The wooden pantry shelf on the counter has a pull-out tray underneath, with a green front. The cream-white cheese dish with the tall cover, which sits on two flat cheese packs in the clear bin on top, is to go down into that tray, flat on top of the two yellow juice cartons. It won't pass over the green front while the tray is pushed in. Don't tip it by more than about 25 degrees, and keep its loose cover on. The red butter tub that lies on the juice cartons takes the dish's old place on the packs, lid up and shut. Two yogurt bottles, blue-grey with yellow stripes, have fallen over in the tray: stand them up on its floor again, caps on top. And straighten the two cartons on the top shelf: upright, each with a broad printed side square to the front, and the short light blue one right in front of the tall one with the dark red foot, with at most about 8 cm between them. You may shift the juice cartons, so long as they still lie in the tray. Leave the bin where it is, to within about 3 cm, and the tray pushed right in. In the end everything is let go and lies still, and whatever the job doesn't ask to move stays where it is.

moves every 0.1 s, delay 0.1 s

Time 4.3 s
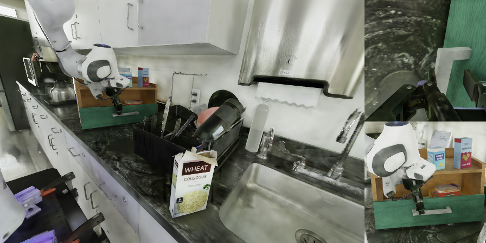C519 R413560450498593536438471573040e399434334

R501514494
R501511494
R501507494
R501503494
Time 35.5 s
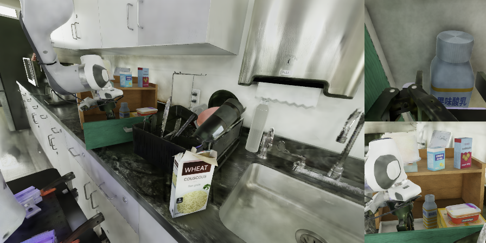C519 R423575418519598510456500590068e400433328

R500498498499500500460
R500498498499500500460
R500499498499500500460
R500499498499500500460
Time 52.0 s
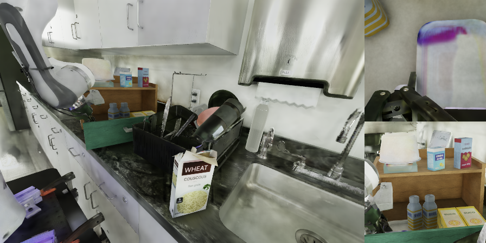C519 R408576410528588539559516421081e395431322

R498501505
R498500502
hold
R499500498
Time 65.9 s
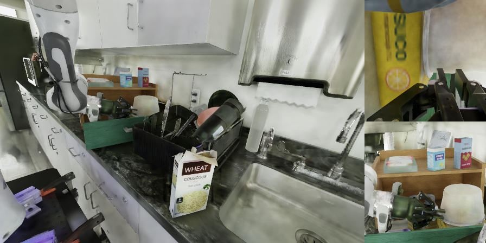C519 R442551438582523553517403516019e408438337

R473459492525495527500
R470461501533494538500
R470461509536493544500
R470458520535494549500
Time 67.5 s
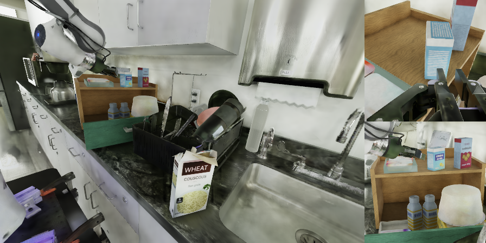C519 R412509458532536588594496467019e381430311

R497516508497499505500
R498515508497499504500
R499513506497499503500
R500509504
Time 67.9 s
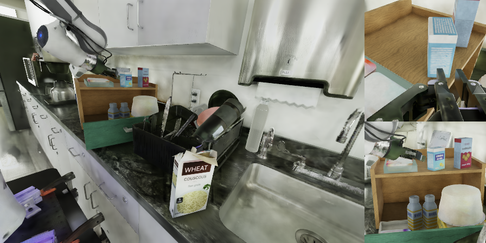C519 R411511459530537588595499468019e383430313

R500505502
hold
R500498499
R500497498
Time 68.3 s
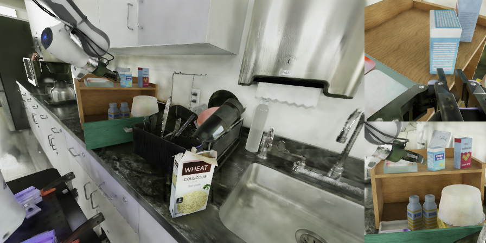C519 R411514461529540587595501468019e386430316

R500497497
R500497497
R500497497
R501497497
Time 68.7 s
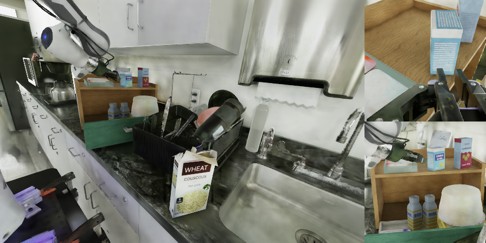C519 R411514461529540587595500469019e386430316

R501498497
R501499497
R501500497
R501501498
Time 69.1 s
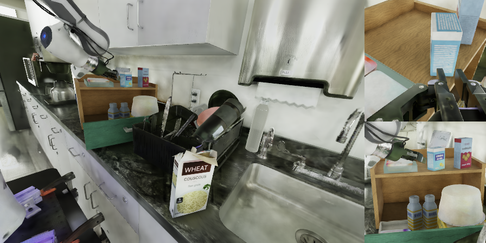C519 R411513461529540587595500469019e385430315

R501502498
R501502498
R501502499
hold
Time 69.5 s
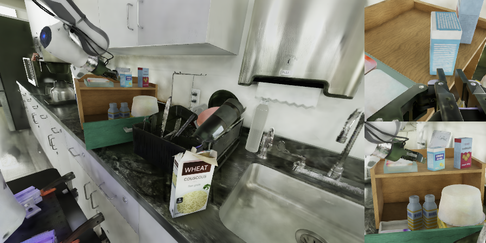C519 R411513460529540587595499469019e385430315

hold
hold
hold
R501499501501501500540
R501499501501501500540
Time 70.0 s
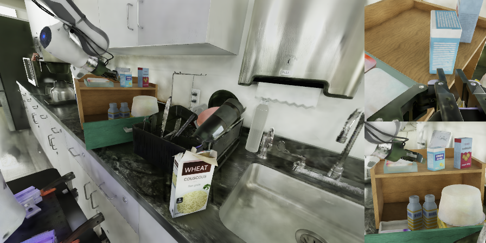C519 R411514460529540587595499469020e385430315

R501499504501501500540
R502499508501501500537
R502500512501501500528
R502500515500501500520
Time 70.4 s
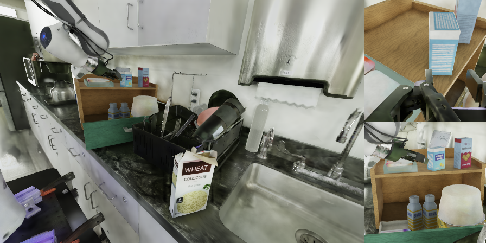C519 R411513460529540587595500468046e385430315

R503502522500500500511
R504503528
R507504536
R509505541
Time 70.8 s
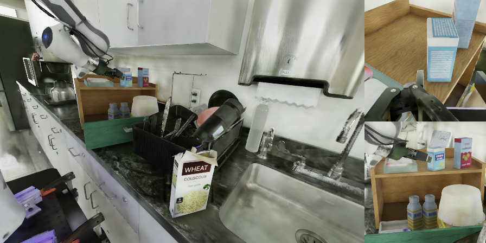C519 R413512463531538587594500466066e387430317

R509506542
R508507541
R506508537
R505507534
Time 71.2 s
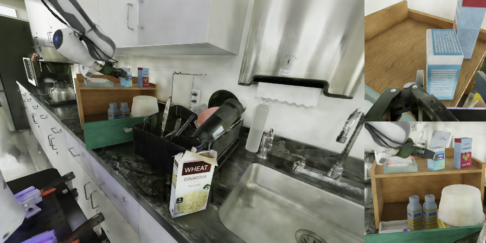C519 R416512471532538587594500466066e393431323

R503506527
R501506520
R500505515
R499505511
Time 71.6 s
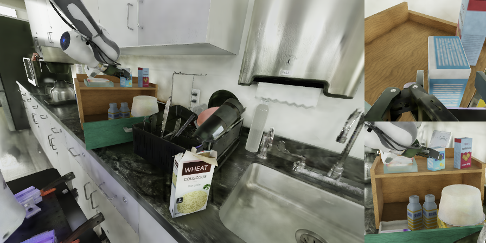C519 R417512476531539587594500466066e397432327

R499504510
R499504509
R499504509
R500504507
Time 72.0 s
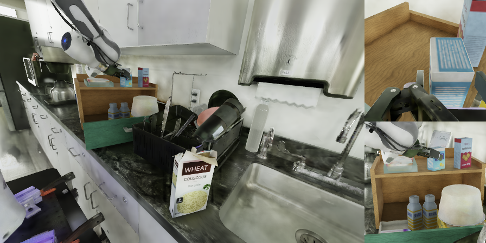C519 R417513477530539587594500467066e398432328

R500503504
hold
hold
R499498499
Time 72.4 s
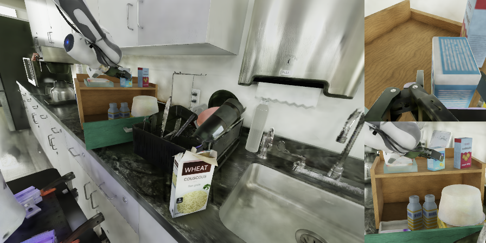C519 R417514479530540587595501467066e400433330

R499498498
R500498498
R500498498
R501499498
R501499498
R501499498
R500499498
R500498498500501499460
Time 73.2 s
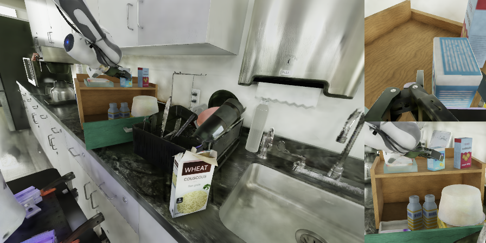C519 R416514479530539587595501467066e400433330

R500498498500501499460
R500499498500500499460
R500500498500500500460
R500501497500500500460
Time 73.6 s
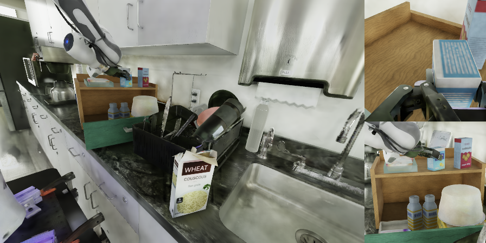C519 R417513480530539587594500467043e400433330

R500502498500500500460
R499498501500504500461
R498494504500507500461
R495494516500520500490
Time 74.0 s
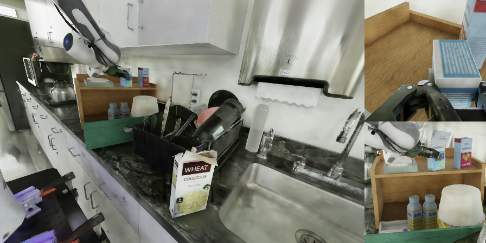C519 R417513479532539586594500465039e399433330

R491494526500530499490
R489497536499534499490
R487503543498534500490
R493507548498528502490
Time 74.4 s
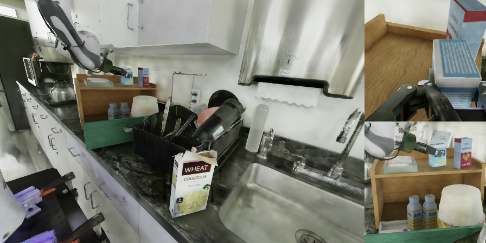C519 R416510483557537573579499439039e398434334

R503510551498523503490
R508516545498515504490
R509519537498509504490
R506516527499505504490
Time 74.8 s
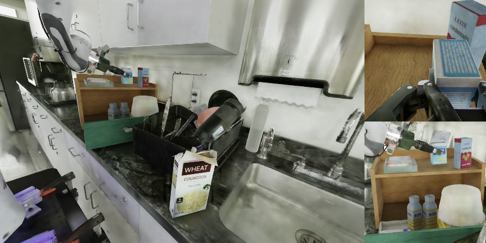C519 R415510491572537558563499422039e401441347

R503509519499503502490
R500503515
R498502513
R498502512
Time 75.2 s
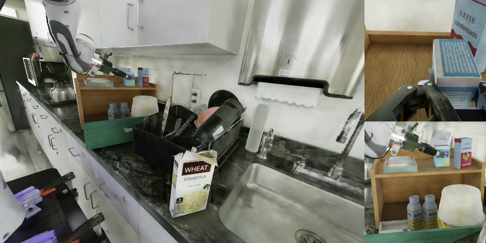C519 R416513494574539556561499420039e403444352

R498502511
R499502510
R500502508
R500502505
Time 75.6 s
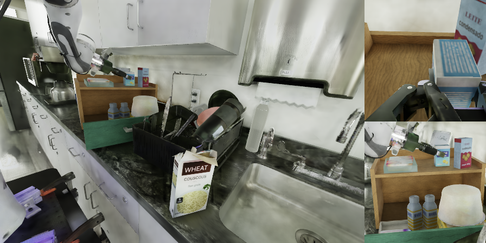C519 R416513496574539555560499420039e403445354

R500502502
R500502499
R500502498
R500502498
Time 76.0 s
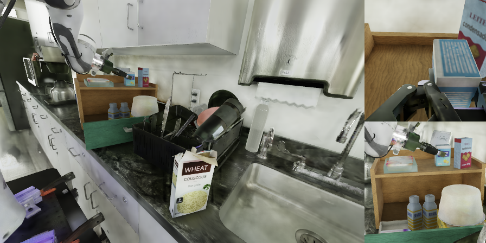C519 R416513498574539555560499420039e403446355

R500502498
R500502498
R500502498
R500502498
R500502498
R500502498
R500502498500499500523
R500502498500499500523
R490501490500499500523
R480498483501499501517
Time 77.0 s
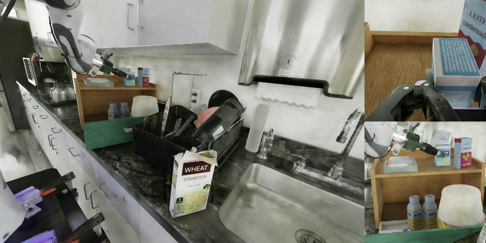C519 R416514497574540555560499420049e403446355

R469492474501498501509
R463486465502498500500
R483484453503488500500
R507484444504479499500
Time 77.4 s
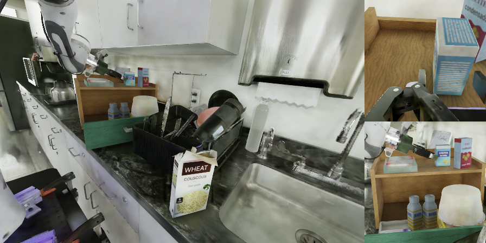C519 R408516492571542557563498423062e401443351

R536488444504472499500
R558490446504468498500
R563497463503472498500
R557503482502476499500
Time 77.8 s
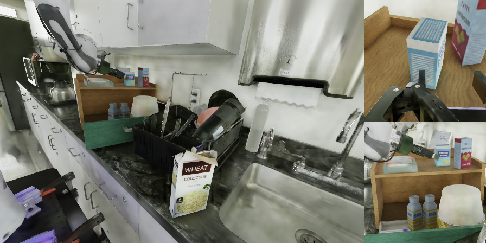C519 R416513482552539576583500444062e399435335

R538504500501482500500
R523504513501485501500
R507500517502490502500
R499497517502493502500
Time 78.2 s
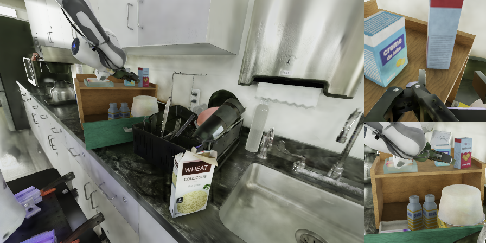C519 R431516477540539583590497457062e402433330

R496496514502496502500
R495494511502497502500
R495494509502497502500
R494493508502497502500
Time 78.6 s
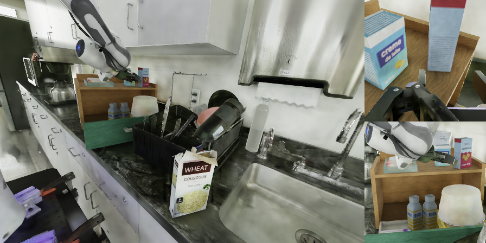C519 R432516480537538585592498461062e404434332

R496495507501498501500
R498497505
R500499503
hold
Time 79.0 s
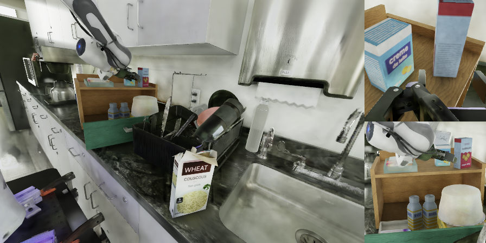C519 R430515482535538586593500463062e404435333

hold
hold
hold
hold
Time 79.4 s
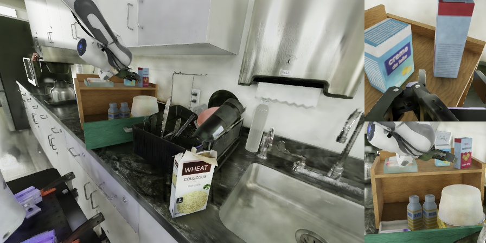C519 R430515482535538586593500463062e405435333

hold
R503500506500499500500
R508500514500498500500
R512500522500497500500
R514502528500497500500
R514504529499497500500
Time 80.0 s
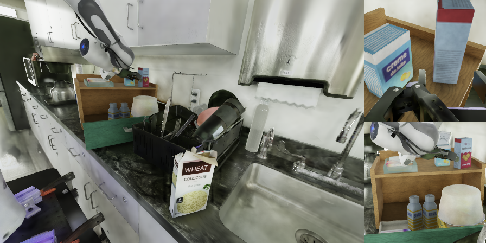C519 R432514485534537586593500464062e407436335

R512505527
R510505524
R509504522
R505503516
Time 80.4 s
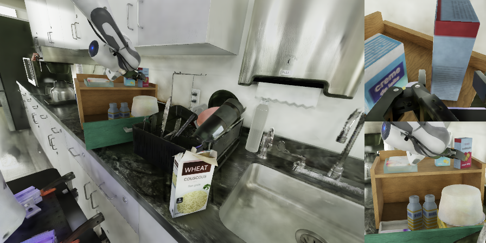C519 R436514491532537587594500466062e412439340

R502503511
R499503506
R498502504
R498502503
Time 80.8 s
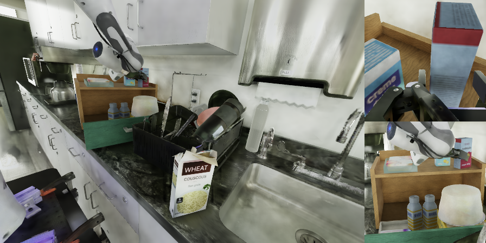C519 R437515494531538587594500466062e415441342

R498502502
R498502502
R499502501
hold
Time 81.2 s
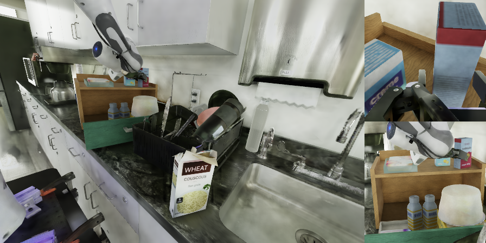C519 R436515495531538587594500466062e414441342

hold
hold
hold
hold
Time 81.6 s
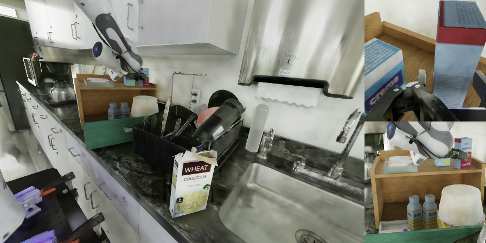C519 R437515495532538587594500466062e414441343

hold
R500500500500500500460
R500500500500500500460
R500500500500500500460
R500500500500500500460
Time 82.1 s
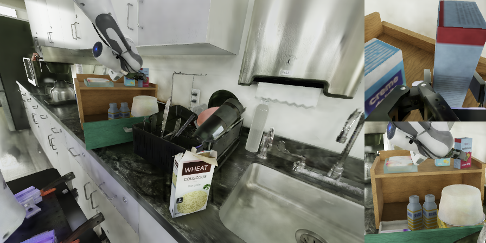C519 R437515495532538587594500466046e414441343

R500500500500500500460
R500500499500500500465
R496497492500501500465
R493494486500501500466
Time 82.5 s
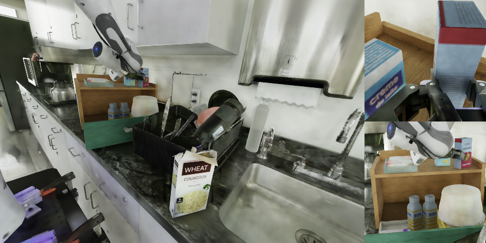C519 R437515495532538587594500466035e414441343

R483493472500504500490
R474493459500507499490
R463492450501514499490
R457492445501520497490
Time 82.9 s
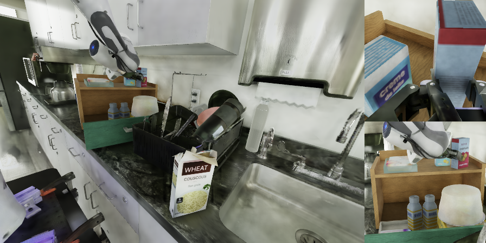C519 R433515492533540586593502463034e411439340

R454491444501525496490
R454490444500527494490
R456489447500528494490
R458488452500528494490
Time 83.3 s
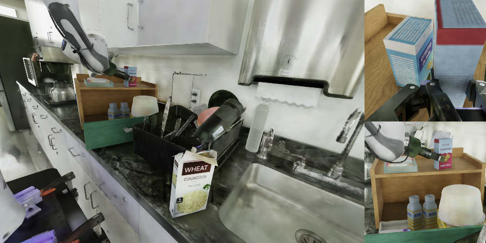C519 R417515481550541576583504444035e399434333

R463488475501523494490
R467488498501517494490
R473489520502511495490
R477490538501508497490
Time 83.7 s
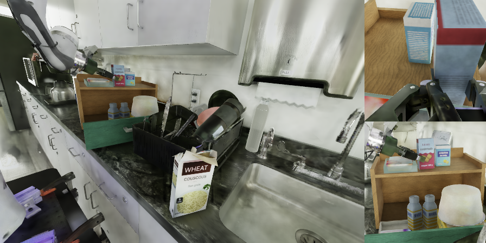C519 R403514474566540563569501428034e393434333

R477491548501506498490
R474492552501506498490
R473491553502506498490
R473489554502505497490
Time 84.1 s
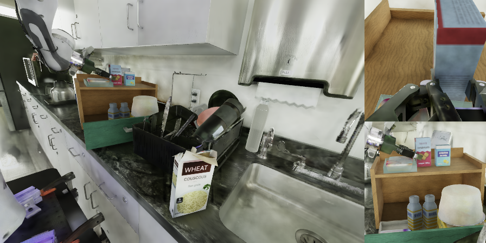C519 R396515483569541560566500425034e395439344

R486489553502504497490
R501490551503504497490
R520491545503503497490
R533492539503502497490
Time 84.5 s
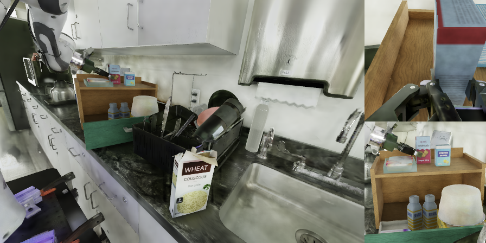C519 R388515495570541558563500423034e396448358

R538493533503502496490
R537494530503501496490
R529496524503500497490
R521497520502499498490
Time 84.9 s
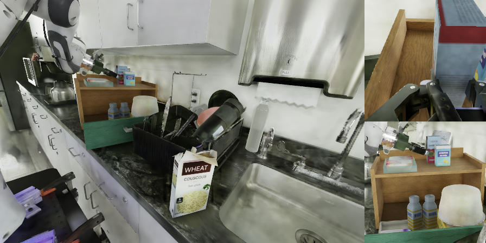C519 R398515505573540556561499421034e398454364

R513497514502499498490
R508497509502499498490
R505497507502499498490
R504497505502499498490
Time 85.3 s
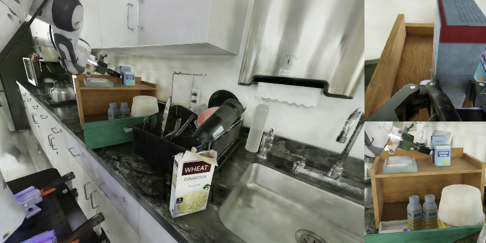C519 R402516508572540556561499421034e399456366

R504497505502499498490
R504497505502499498490
R504497505
R504497504
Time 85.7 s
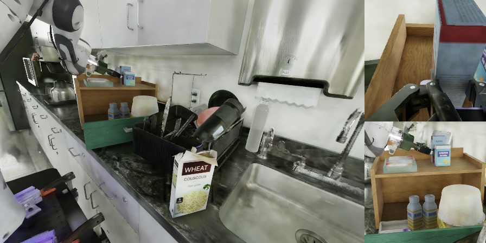C519 R402516509572540556562499421034e399456366

R503497503
R502497502
R501497501
R500497500
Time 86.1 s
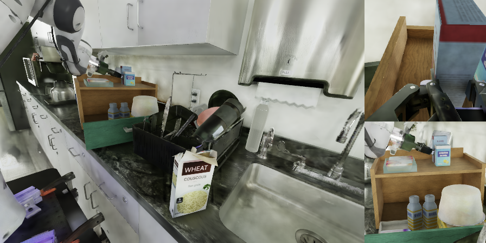C519 R403515510573539557562499422034e400456366

R500497499
R499497499
R499497499
R499497499
R499497499
R499497499
R499497499
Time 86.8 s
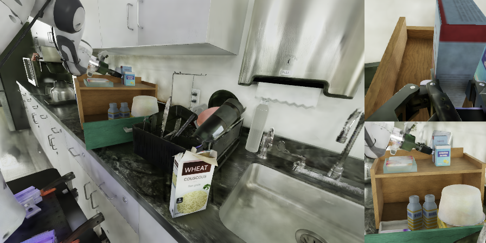C519 R403515510573538557562499422034e400456366

R499498499
R499498499500500500516
R499498499500500499516
R490496492500500499516
R480496484500500500511
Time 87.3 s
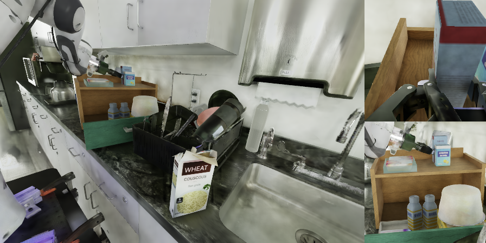C519 R403515510572538558562500422044e400456366

R472497467
R468499451498502500500
R480500426496503502500
R495501407494504504500
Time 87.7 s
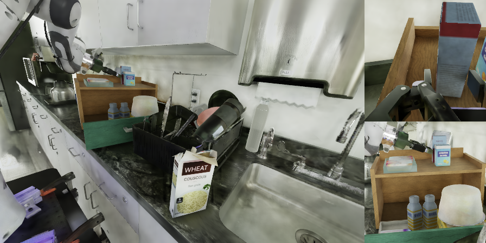C519 R394512505571538559564502423050e398452362

R511500393493504505500
R521499385493504505500
R525500382493503504500
R525501380494504504500
